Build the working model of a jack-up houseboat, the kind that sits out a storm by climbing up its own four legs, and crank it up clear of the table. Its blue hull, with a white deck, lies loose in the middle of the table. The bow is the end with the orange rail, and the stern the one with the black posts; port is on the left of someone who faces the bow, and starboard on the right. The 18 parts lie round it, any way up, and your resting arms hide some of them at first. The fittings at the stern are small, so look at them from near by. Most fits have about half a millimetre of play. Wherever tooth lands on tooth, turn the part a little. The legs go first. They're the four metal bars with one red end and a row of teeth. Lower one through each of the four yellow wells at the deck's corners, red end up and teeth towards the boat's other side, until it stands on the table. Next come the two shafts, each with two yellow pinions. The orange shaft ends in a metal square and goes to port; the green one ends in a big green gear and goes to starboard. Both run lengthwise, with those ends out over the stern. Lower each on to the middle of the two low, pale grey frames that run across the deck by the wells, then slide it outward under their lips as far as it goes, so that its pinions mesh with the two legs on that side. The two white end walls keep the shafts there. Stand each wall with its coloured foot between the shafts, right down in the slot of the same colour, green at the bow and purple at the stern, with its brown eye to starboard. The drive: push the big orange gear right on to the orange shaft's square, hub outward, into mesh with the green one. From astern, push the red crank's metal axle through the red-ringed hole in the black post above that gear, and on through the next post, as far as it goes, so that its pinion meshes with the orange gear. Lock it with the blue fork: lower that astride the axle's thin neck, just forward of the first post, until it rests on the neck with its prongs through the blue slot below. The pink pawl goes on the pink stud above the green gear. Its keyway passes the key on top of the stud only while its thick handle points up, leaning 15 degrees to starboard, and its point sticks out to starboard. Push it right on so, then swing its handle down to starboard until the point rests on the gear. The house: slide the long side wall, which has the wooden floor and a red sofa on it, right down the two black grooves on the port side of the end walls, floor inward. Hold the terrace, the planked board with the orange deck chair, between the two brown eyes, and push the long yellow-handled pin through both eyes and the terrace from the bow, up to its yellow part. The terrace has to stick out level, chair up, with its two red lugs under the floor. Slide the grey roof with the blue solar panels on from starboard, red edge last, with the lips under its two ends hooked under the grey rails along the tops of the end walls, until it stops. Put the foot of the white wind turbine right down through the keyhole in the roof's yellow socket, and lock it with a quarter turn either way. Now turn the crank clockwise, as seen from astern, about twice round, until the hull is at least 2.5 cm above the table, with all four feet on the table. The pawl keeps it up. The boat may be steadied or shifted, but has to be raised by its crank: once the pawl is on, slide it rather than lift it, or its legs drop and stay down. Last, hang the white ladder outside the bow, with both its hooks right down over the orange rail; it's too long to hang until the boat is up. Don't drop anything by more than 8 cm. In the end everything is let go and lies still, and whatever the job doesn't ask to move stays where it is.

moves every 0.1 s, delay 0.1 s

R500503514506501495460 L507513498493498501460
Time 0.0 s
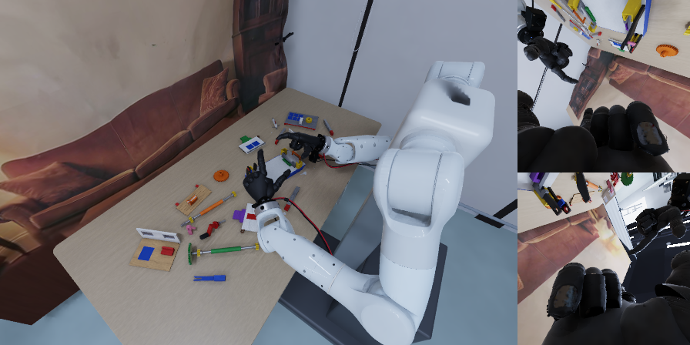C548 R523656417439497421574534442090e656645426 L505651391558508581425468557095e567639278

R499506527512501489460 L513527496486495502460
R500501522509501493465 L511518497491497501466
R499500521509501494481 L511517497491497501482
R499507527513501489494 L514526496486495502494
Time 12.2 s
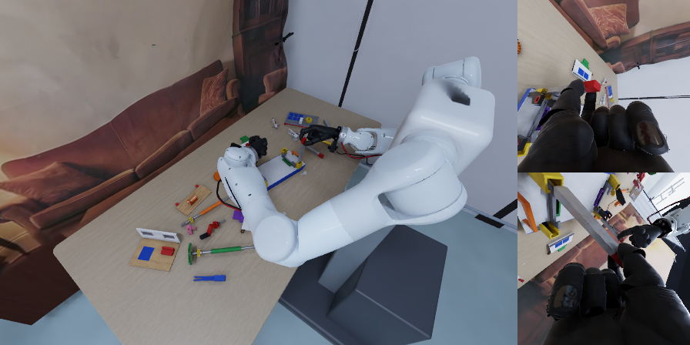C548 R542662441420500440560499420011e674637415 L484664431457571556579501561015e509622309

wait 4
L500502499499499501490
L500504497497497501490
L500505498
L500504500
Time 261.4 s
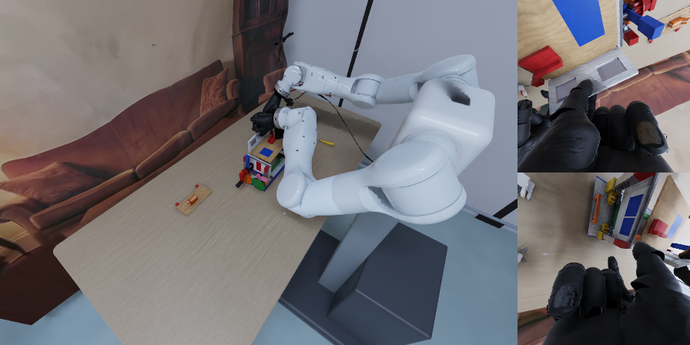C548 R511670480493553415557432453043e602617463 L496661455503592539409487539000e525630347

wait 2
L500503501
L501506502502501500500
L501507500
L499506497
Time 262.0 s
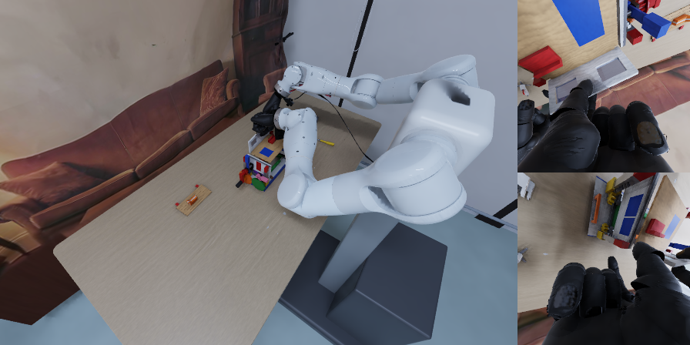C548 R511670480493553415557432453043e602617463 L497662456503592540409486540000e525631346

L496502496e507507497
L496500495e507507496
L498502496499499500500
L499502498497499502500
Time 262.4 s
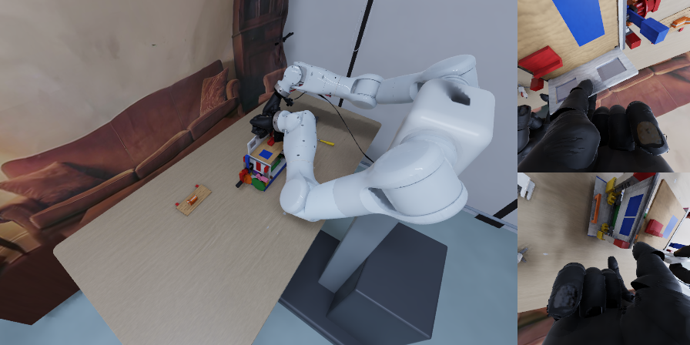C548 R511670480493553415557432453043e602617463 L496664454503592539409486540000e527633345

L500504500496500502500
L500505502496500502500
L500505502
L501505502e508504502
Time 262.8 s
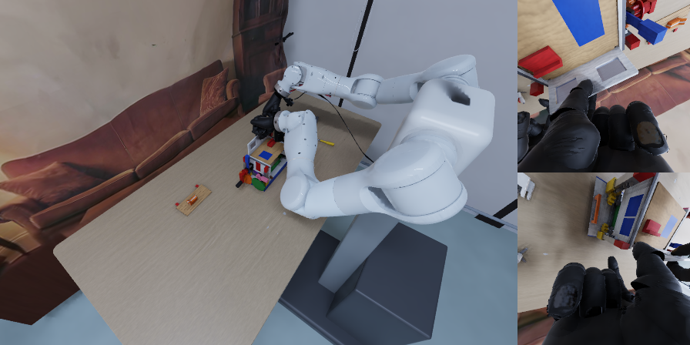C548 R511670480493553415557432453043e602617463 L496666455501594535409486540000e528632347

L501502502e507505501
L502502500
hold
hold
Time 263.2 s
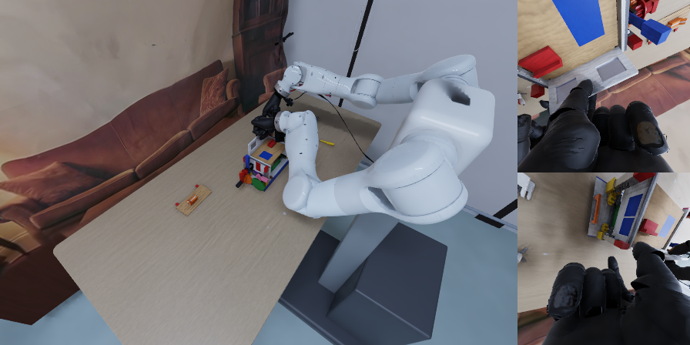C548 R511670480493553415557432453043e602617463 L496666455501594535410486540000e529633347

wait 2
L499501501
L499503501501500501500
L499504501
L500505500
L501503499
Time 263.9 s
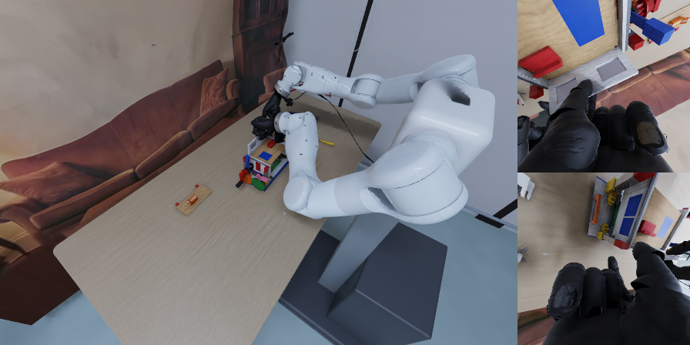C548 R511670480493553415557432453043e602617463 L496667455500594535410484540000e530634347

L502502499
L503501499
L503501499
L502501499
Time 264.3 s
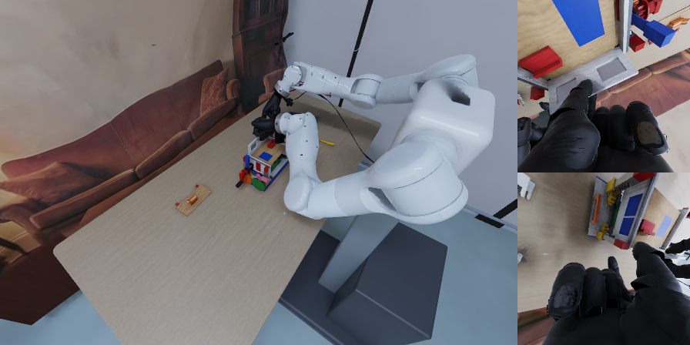C548 R511670480493553415557432453043e602617463 L497667455500593536410484540000e530634347

L502502498e506504499
L501503499e506504500
L501504501
L499504502
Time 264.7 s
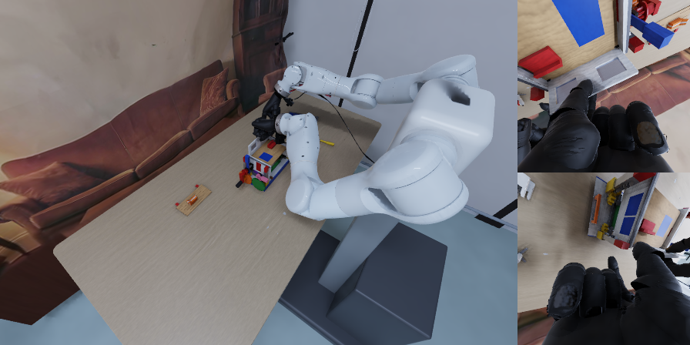C548 R511670480493553415557432453043e602617463 L497668455499593536410484540000e531635347

L498504501
L499503501
hold
hold
